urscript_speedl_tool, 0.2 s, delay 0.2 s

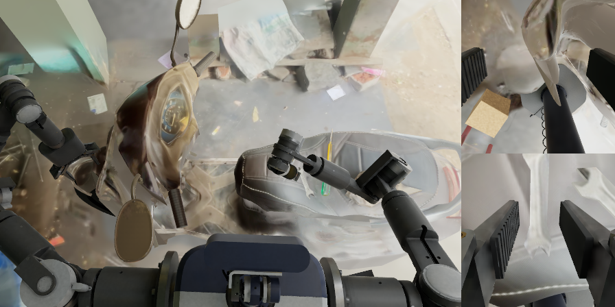R 190 1169 474, 21 92 32, 87 -2 -50, 33. L -433 997 409, 0 100 0, 78 0 62, 74. Camera 1623, 0 91 42, 100 0 0

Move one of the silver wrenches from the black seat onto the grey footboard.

speedl(in_tool([0.006, 0.005, -0.001, 0.00, 0.00, 0.00]), a=5) # right
rq_move(194) # right
speedl(in_tool([0.000, 0.000, 0.000, 0.00, 0.00, 0.00]), a=5) # left
rq_move(1) # left
